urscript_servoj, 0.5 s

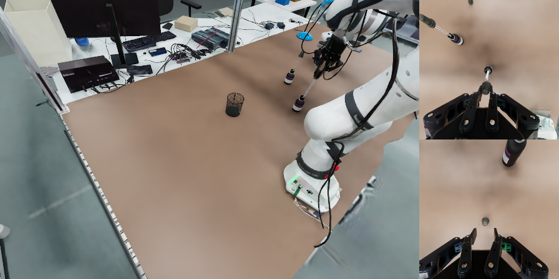R joints 24 10 10 -141 -4 151 -54, 398 -257 83, 0 -1 -100, 100 2 0, 47. L joints -29 -19 -27 -142 -6 128 38, 261 164 257, 8 0 -100, -100 -2 -8, 21. Camera -57 1143 755, 46 -46 -76, -63 -77 8
servoj([0.4134, 0.1740, 0.1740, -2.4626, -0.0664, 2.6302, -0.9442]) # right
rq_move(117) # right
servoj([-0.4985, -0.3357, -0.4794, -2.4857, -0.1014, 2.2300, 0.6639]) # left
rq_move(194) # left

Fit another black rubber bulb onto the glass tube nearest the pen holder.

servoj([0.4206, 0.2056, 0.1725, -2.4611, -0.0816, 2.6625, -0.9248]) # right
servoj([-0.4902, -0.2831, -0.5014, -2.4488, -0.0766, 2.2325, 0.6309]) # left
rq_move(255) # left
